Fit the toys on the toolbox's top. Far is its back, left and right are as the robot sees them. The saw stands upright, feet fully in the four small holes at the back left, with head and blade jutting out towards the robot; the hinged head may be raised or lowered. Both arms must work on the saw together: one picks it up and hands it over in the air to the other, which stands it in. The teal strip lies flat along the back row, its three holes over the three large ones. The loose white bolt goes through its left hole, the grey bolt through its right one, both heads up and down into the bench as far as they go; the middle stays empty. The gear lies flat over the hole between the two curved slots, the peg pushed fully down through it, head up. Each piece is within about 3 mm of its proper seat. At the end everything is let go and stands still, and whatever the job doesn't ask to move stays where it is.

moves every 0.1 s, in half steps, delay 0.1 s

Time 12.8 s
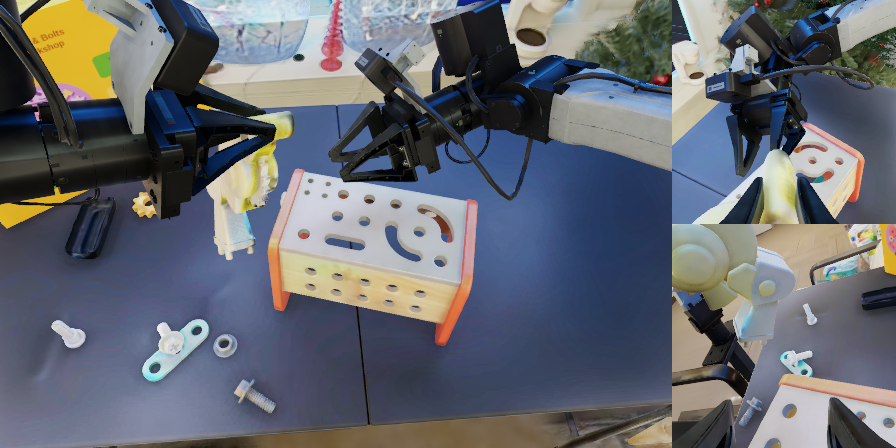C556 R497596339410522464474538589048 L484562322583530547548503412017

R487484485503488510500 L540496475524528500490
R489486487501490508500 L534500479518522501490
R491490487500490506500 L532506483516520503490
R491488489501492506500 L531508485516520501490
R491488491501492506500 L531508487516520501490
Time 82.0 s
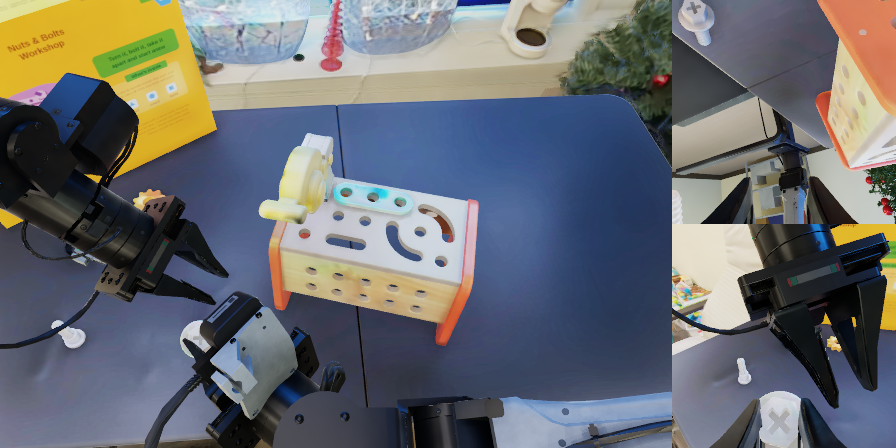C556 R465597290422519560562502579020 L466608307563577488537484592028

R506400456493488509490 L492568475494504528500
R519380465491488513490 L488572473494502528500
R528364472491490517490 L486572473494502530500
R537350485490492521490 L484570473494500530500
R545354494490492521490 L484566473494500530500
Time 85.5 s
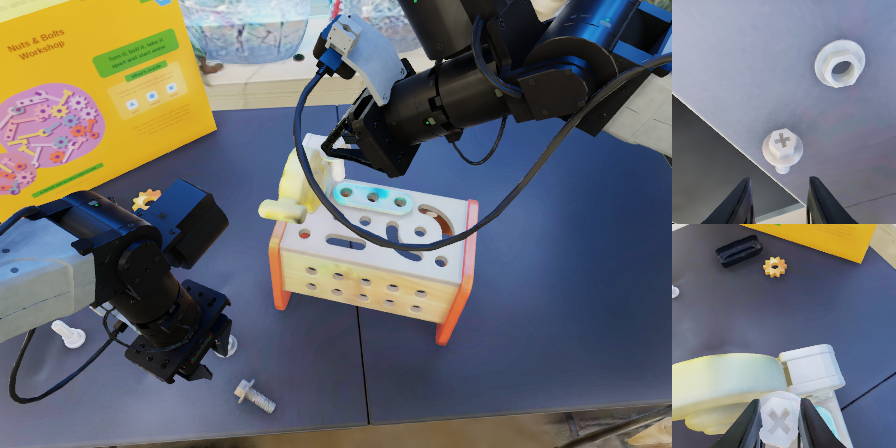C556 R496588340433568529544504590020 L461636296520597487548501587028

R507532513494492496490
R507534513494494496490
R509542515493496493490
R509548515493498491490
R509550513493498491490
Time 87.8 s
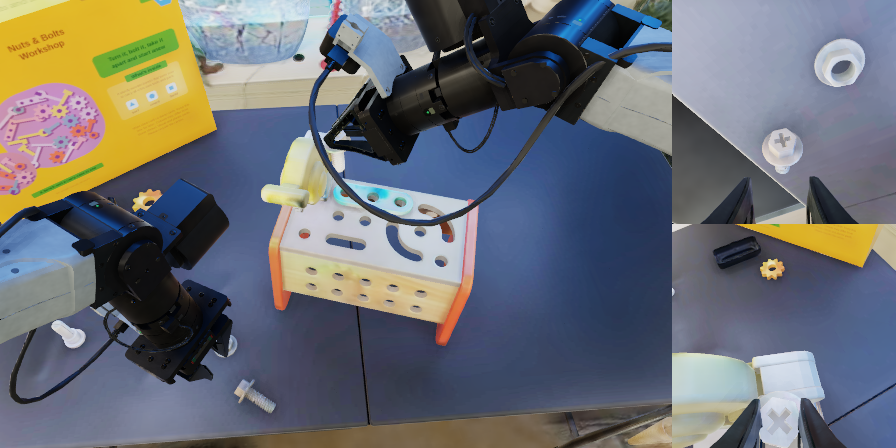C556 R496591347429566526540506592020 L461636296521597488549500587028

R516572495487502483490 L519544490
R514572495487502483490 L513552487494500501500
R514572495488502481490 L509552487492498503500
R515572493488502481490 L505548488492498503500
R514572495487502483490 L505540492492498501500
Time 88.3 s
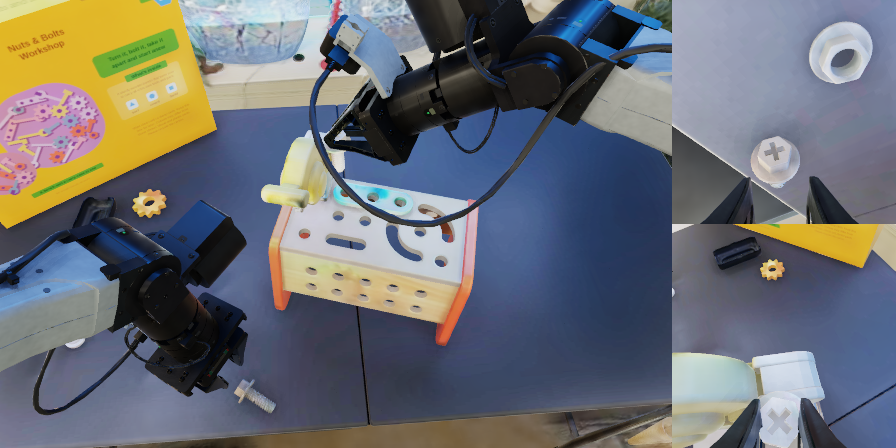C556 R496591347429565526540506592020 L465642295522597490551498586028

R514572495487502483490 L503534492492498501500
R515572493487502483490 L503532492492498503500
R514572495488502481490 L505532492492498501500
R514572495488502481490 L505532492492498501500
R514572495487502483490 L503528492492498501500
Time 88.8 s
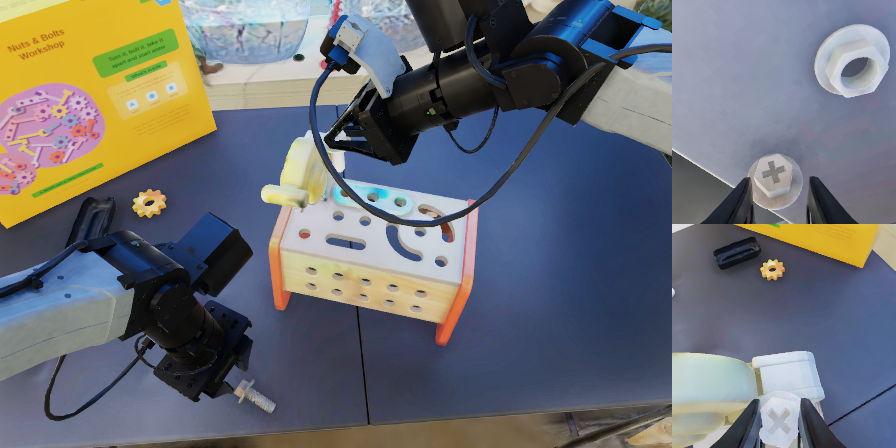C556 R496591346429565526540507592020 L466647294522597490551498586028

R514572495487502483490 L503524492492498501500
R514572495488502481490 L503522492494498501500
R514572495488502481490 L503520492494498501500
R514572495487502483490 L503518492492498501500
R514572495487502483490 L500516496492498501500
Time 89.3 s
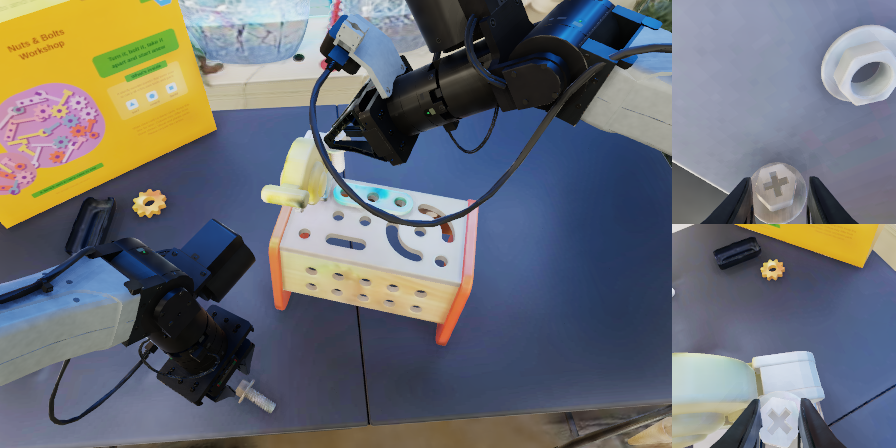C556 R496591346429565526540507592020 L466648294522597489551498586028

R516572495488502481490 L500514496494498501500
R514572495488502481490 L502514496494498501500
R514572495487502483490 L502514496494498501500
R514572495487502483490 L502512496494498501500
R514572495488502481490 L502504500
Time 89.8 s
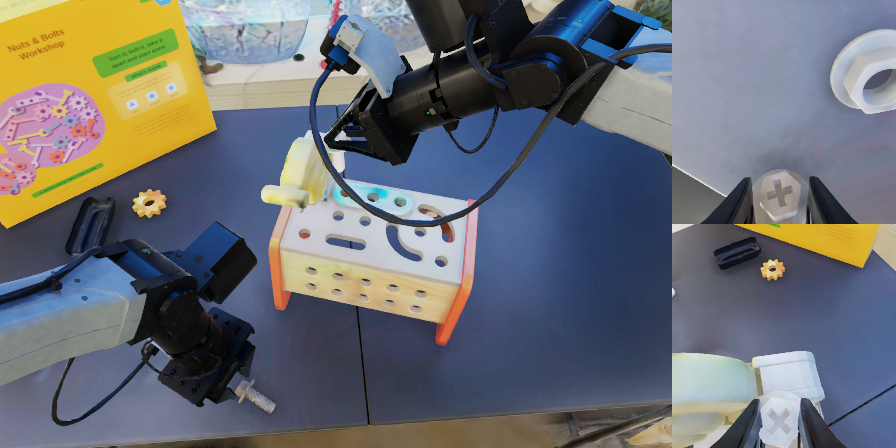C556 R496591346429565526539507592020 L466650293521597487550501586028

R514572495488502481490
R514572495487502483490 L502498502
R514572495487502483490 L502498502
R516572495488502481490 L502498504
R514572495488502481490 L502498504
R514572495487502483490 L502498504
R514572495487502483490 L504496504
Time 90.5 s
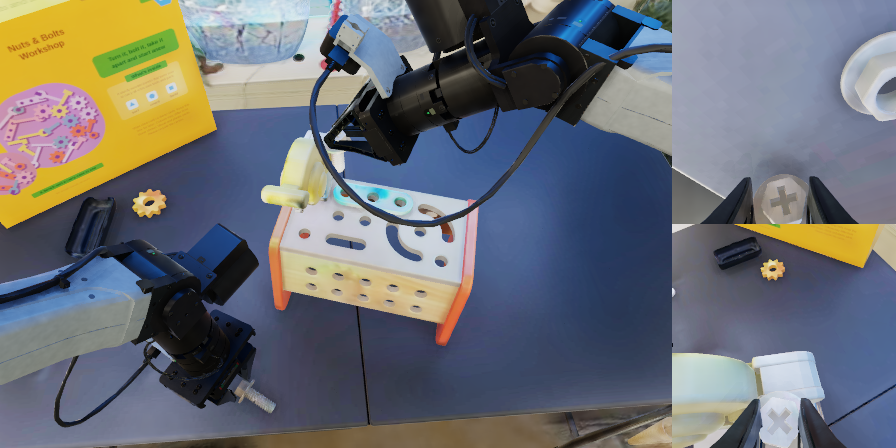C556 R496591346429565526539507592020 L466651293521597486550502587028

R516572495488502481490 L502496504
R514572495488502481490 L502496504
R514572495487502483490 L504496504
R514572495489502483490 L502496504
R516572495488502481490 L502498502
R516572495488502481490
R514572495488502481490
R514572495488502481490
R514572495488502481490
R514572495488502481490
R514572495488502481490
R514570495490502481490
R514572495490502481490
R514572495488502481490
R516572495488502481490
R514572495488502481490
R514572495488502481490
R514572495488502481490
R514572495490502481490
R514572495490502481490
R517576493488502481490
R519580494488502481490
R519584494488502481490
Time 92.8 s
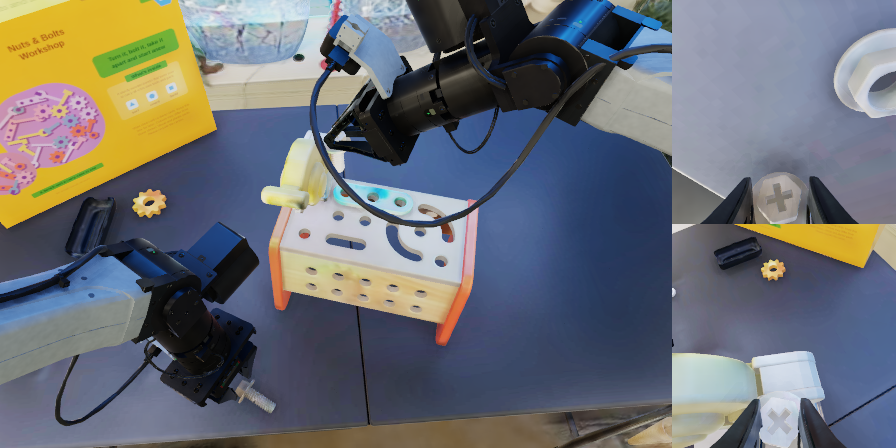C556 R496591346429565526539507592020 L466650293521597486550501587028

R519588494488502481490
R519592494488502481490
R519596494486502479490
R519596494486502479490
R519596494486502477490
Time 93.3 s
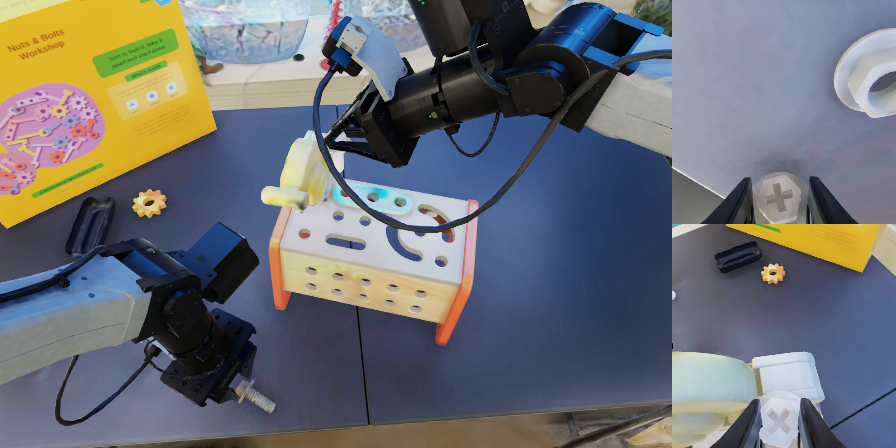C556 R496591346428564527539506592020 L466650293521597486550501587028

R519596494486502477490
R517596493486502477490
R516596495484502477490
R514598495484502477490
R512598497486502477490
R512598497486502477490
R510600499484502477490
R510600501486502477490
R510602499486502477490
R512602499486502477490
R512604499486502477490
R512604499484502477490
R512604499484502477490
R512604499486502477490
R512604499486502477490
R512604499484502477490
R512604497484502477490
R512604499484502477490
R512604499484502477490
R512604497486502477490
R512600495490502481490
R515596491493502485490
R521590486497502490490
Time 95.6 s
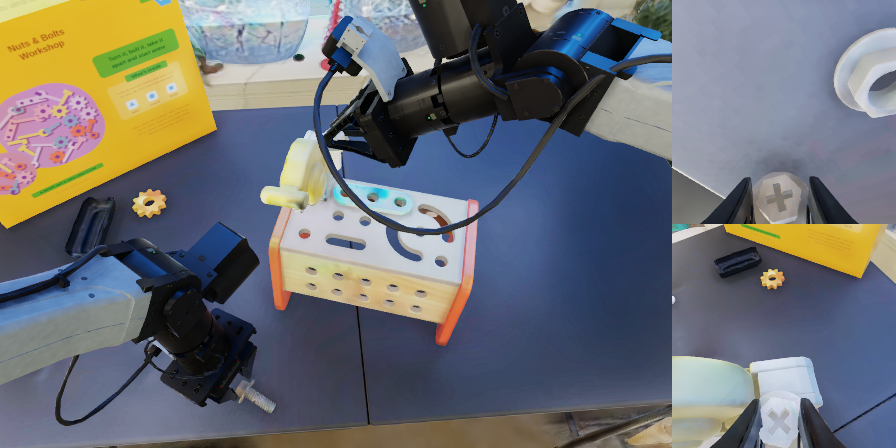C556 R496591347426561528539505592020 L466650293521597486550501587028

R527584484500502494490
R529576484497502490490
R527568484493502485490
R523562488492502481490
R521554490492502481490
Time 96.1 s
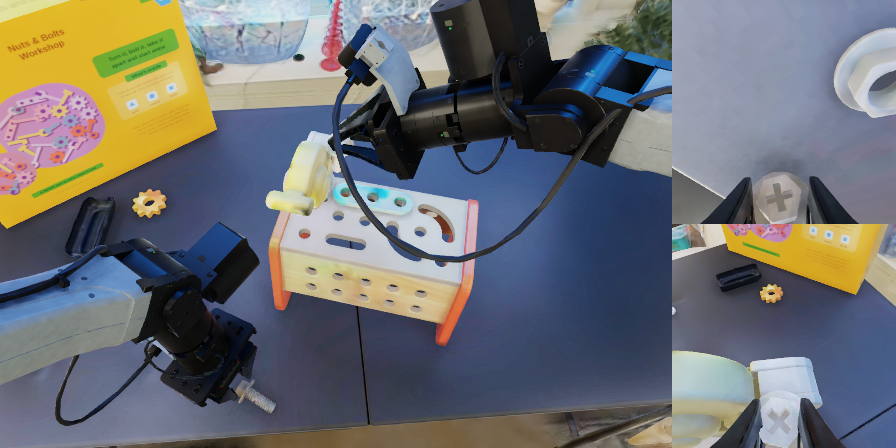C556 R497591346422554531539503592020 L466650293521597486550501587028

R519554492491502483490
R519554494491502483490
R519554494491502483490
R517554493491502483490
R517552493491502483490
R517552493491502483490
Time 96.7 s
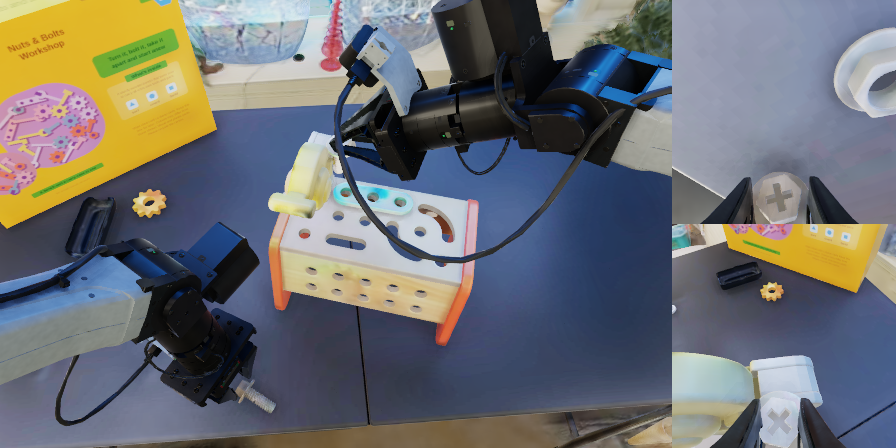C556 R498591345422555531539503592020 L466650293521597486550501587028

R515552493491502483490
R515552493491502485490
R516552495493502485490
R514554495493502485490
R527552488491504483490
R537550485489504483490
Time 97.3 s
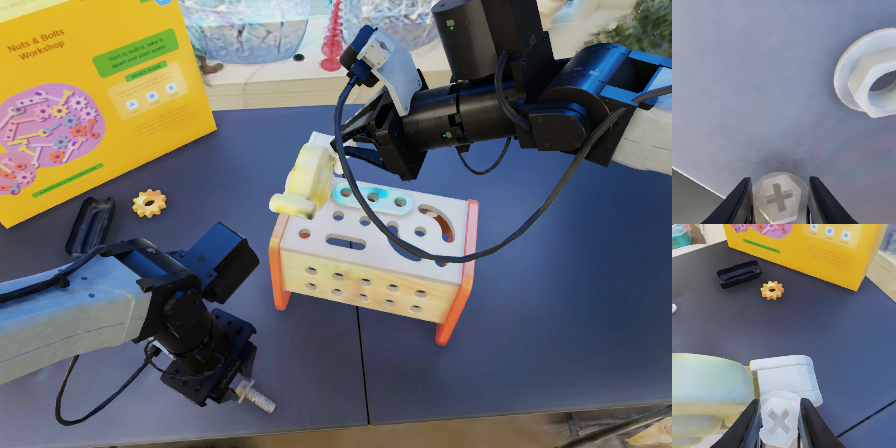C556 R498591345422555531539503592020 L466650293521597486550501587028

R539550485491504485490
R538550483491504485490
R536548483491504485490
R536546483491502485490
R534544483491502487490
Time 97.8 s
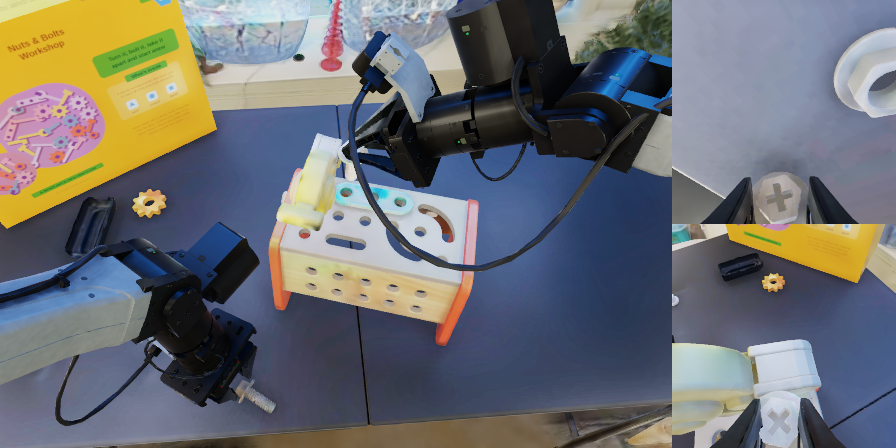C556 R502593342424559529539504592020 L466650293521597486550501587028

R527514488497502494490
R523488490
R523480492
R523476492
R521468494504502504490
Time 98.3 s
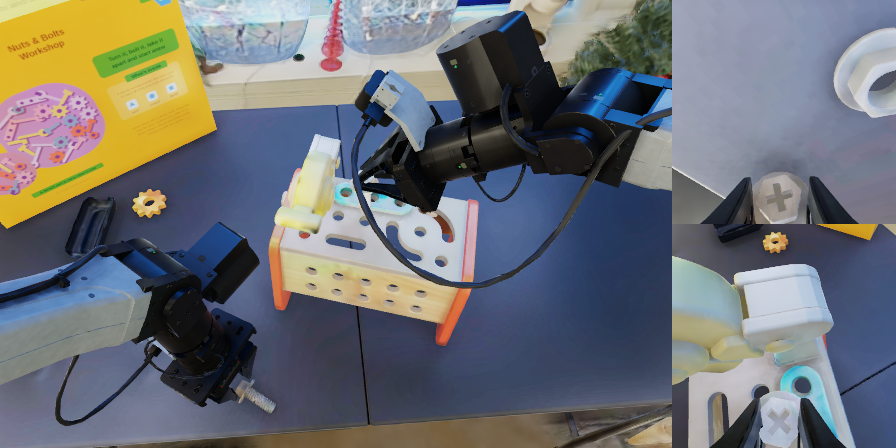C556 R505601340429565526539507592020 L466650293521597486550501587028

R521464494506502504490
R518462496506504504490
R518464496506504504490
R518466496506502504490
R517466493506502504490
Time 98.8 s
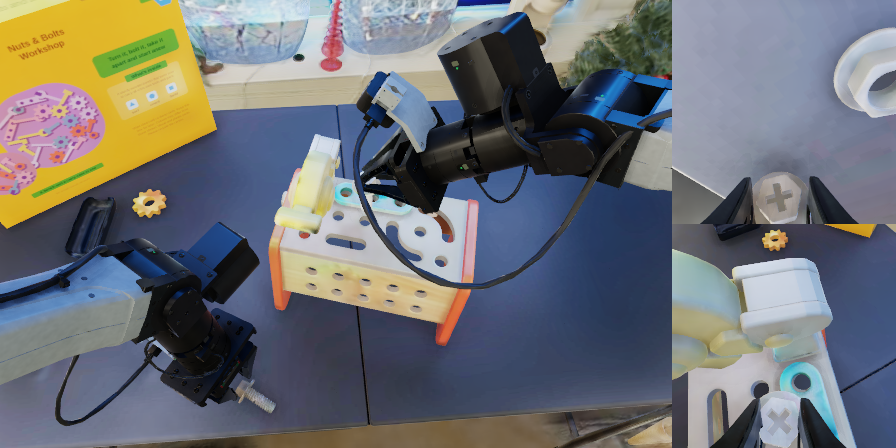C556 R505601340429565526539507592020 L466650293521597486550501587028

R514468497506502504490
R508480499
R504498500
R502508502
R502508502
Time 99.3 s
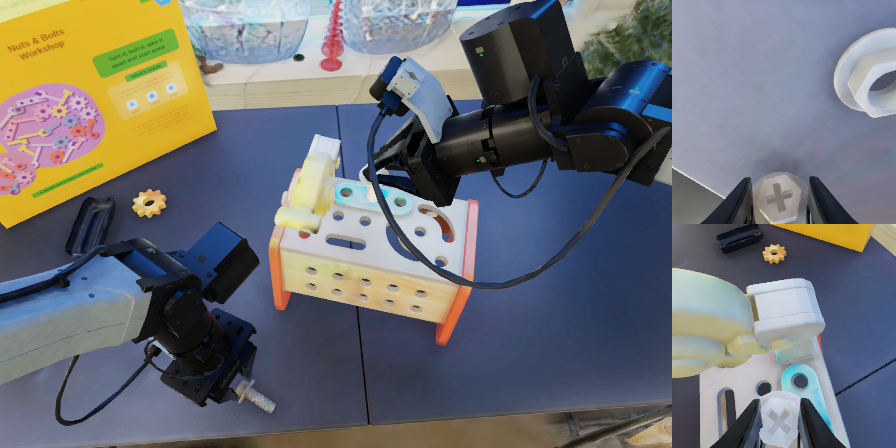C556 R507596339427563528540505592020 L466650293521597486550501587028

R500506502
R500504502
R498504500
R498504500
R498504500
R498504500
R498504500
R498504500
R498504500
hold
R498504500
hold
R498504500
hold
R493504507496500498490
R487506513494500496490
R472502526493500491490
R463486535497502494490
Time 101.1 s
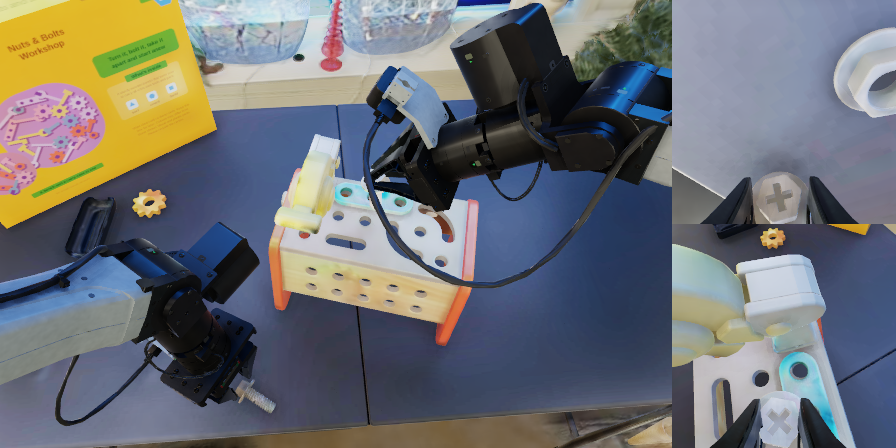C556 R507600339431567526541507591020 L466650293521597486550501587028

R463474537500502498490
R474474526
R476476518502500502490
R477482514500500500490
R473484514500498500490
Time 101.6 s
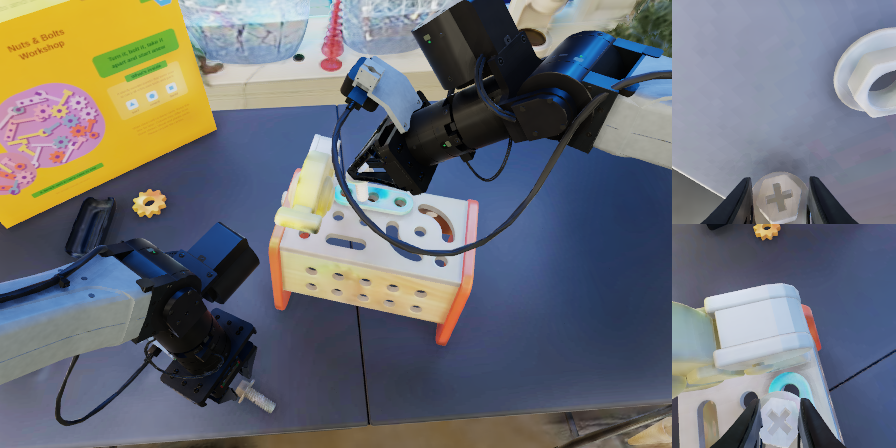C556 R503601344435572524542508591020 L466650293521597486550501587028

R473486514500498500490
R477486512
R479486508
R480488500502498502490
R482486501
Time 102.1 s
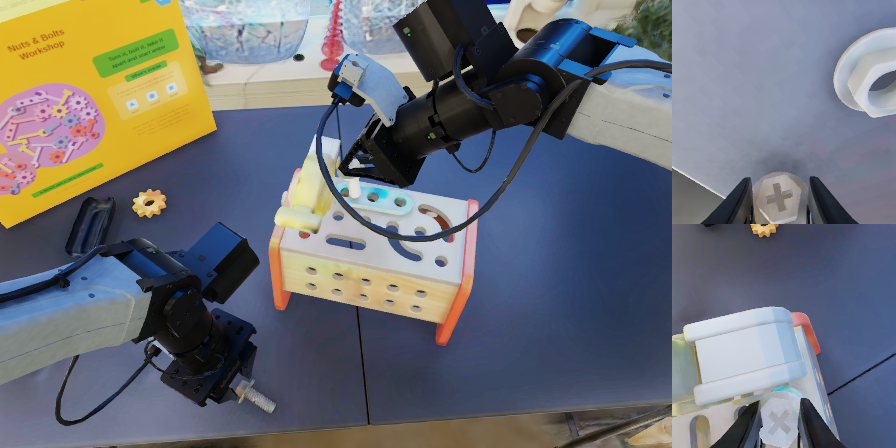C556 R500602346436574522542509590020 L466650293521597486550501587028

R484486501
R484484499
R486482499
R486482499
R486484499
R488488497
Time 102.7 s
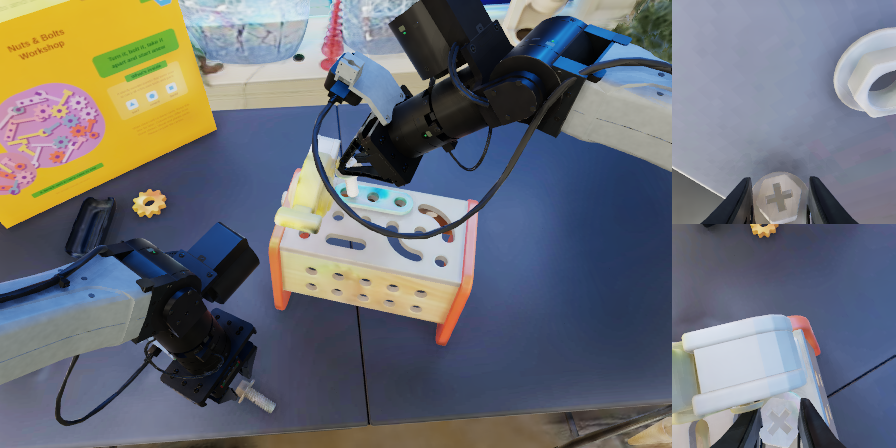C556 R500601346436574522542509590020 L466650293521597486550501587028

R492492497
R494494500
R496496500
hold
hold
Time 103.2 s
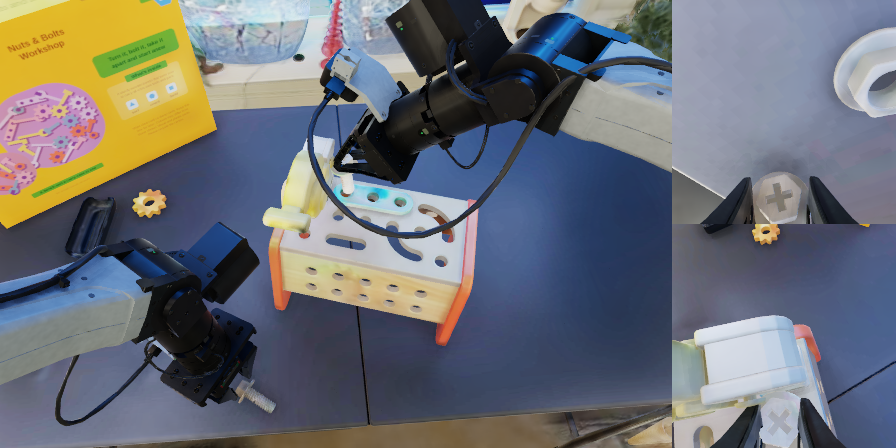C556 R498600346436573523541508591020 L466650293521597486550501587028

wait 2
R502504504
R503506506
R504510504
R504514504
R506518504
R506524502
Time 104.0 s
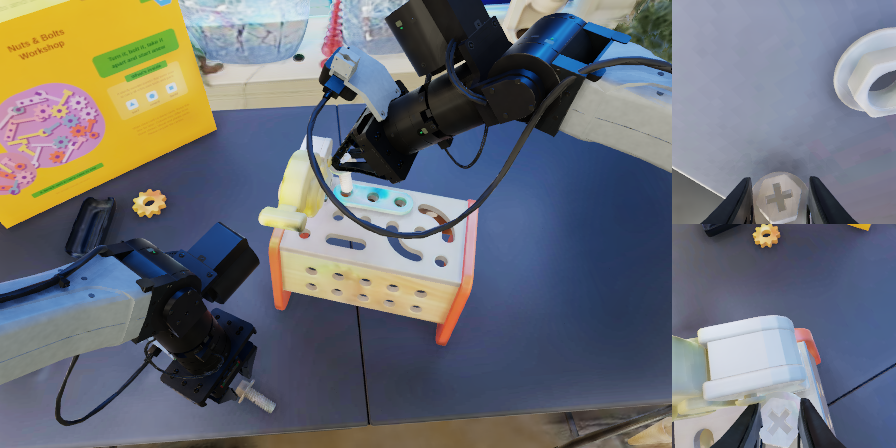C556 R498600346435572523541508591020 L466650293521597486550501587028

R508524501
R508522501
R508520501
R508518503
R506520502
R504520504
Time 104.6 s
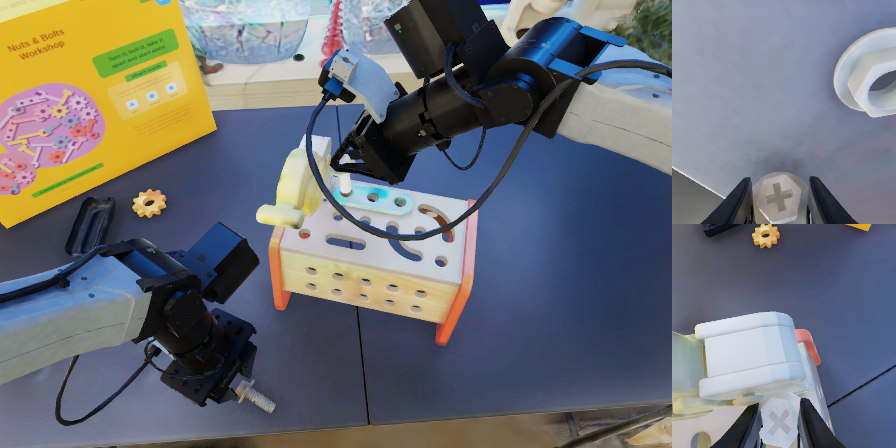C556 R498601346435572524541507591020 L466650293521597486550501587028

R504520502
R502520504
R502520504
R502522504
R504520504
R506518502
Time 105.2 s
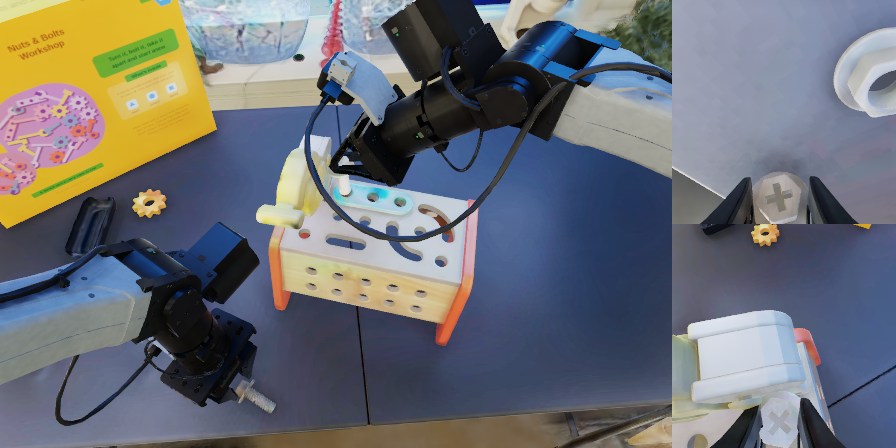C556 R497602347435572523541507591020 L466650293521597486550501587028

R506518502
R506518500
R506516500
R506516500
R504514500
